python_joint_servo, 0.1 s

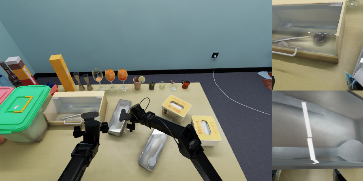R joints 41 143 118 -19 -3 -41, 488 122 28, 49 50 -71, 87 -27 41, 61. L joints -9 64 46 -15 -25 -3, 355 319 189, 81 30 -50, 23 -95 -20, 88. Camera -65 76 859, 71 -1 -71, -4 -100 -2
right.servo_j([0.713, 2.498, 2.054, -0.339, -0.047, -0.713])
right.gripper.move(0.061)
left.servo_j([-0.158, 1.117, 0.811, -0.268, -0.445, -0.049])
left.gripper.move(0.088)

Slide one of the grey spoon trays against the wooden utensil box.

right.servo_j([0.721, 2.588, 2.198, -0.341, -0.130, -0.793])
right.gripper.move(0.063)
left.servo_j([-0.151, 1.129, 0.811, -0.266, -0.420, -0.037])
left.gripper.move(0.087)
